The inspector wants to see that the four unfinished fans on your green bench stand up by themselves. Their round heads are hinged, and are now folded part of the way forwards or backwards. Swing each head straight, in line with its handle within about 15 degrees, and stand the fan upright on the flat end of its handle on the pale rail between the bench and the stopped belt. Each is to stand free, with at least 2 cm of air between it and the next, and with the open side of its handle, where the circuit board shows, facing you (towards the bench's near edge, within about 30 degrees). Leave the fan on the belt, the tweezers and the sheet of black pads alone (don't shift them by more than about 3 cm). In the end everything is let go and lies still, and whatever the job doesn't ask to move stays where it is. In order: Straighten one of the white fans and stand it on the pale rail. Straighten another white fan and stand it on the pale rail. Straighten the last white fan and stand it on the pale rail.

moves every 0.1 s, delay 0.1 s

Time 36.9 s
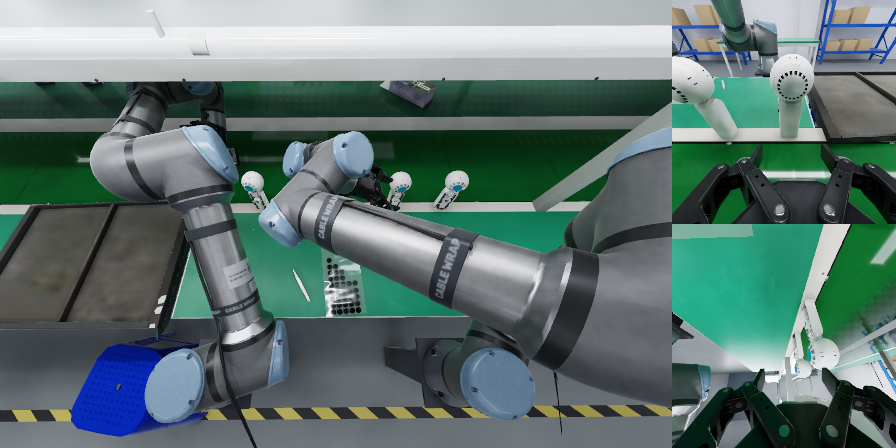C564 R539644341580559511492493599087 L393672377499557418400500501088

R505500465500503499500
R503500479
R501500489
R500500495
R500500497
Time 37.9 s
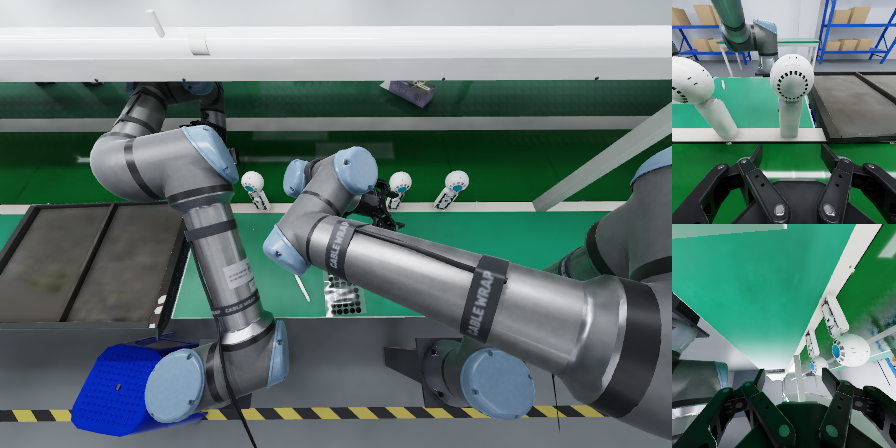C564 R541644330581559508495493600087 L393672377499557418400500501088

hold
hold
hold
hold
hold
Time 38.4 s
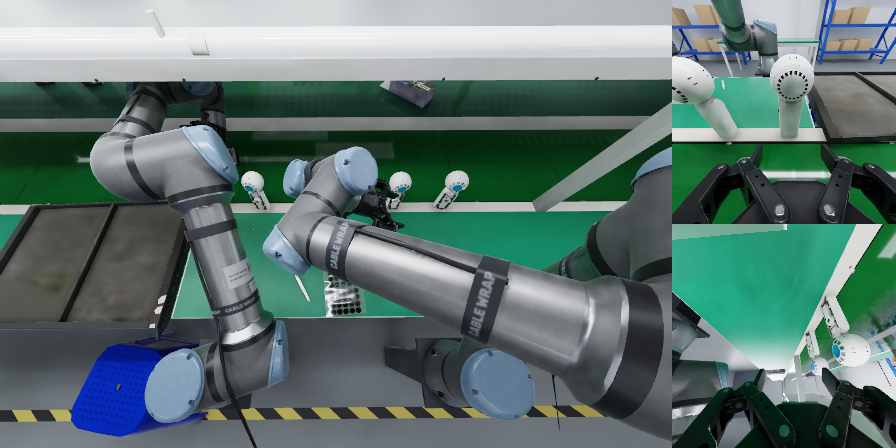C564 R541643330581559508495493600087 L393672377499557418400500501088

hold
hold
hold
hold
hold
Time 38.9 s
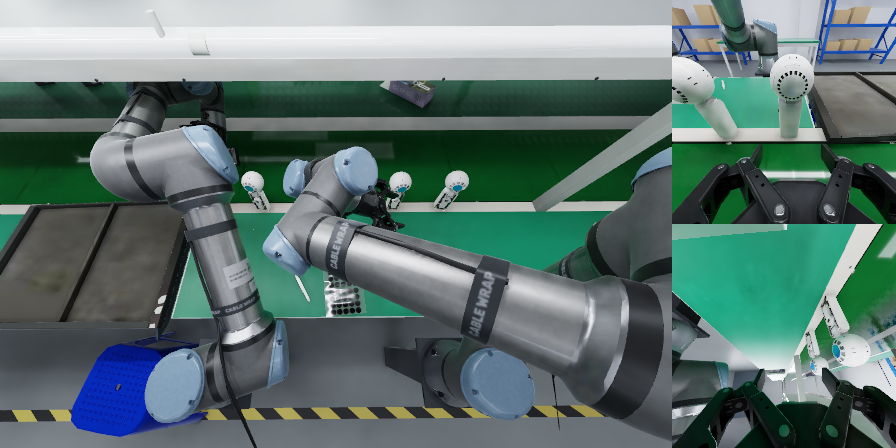C564 R541643330581559508495493600087 L393672377499557418400500501088

done
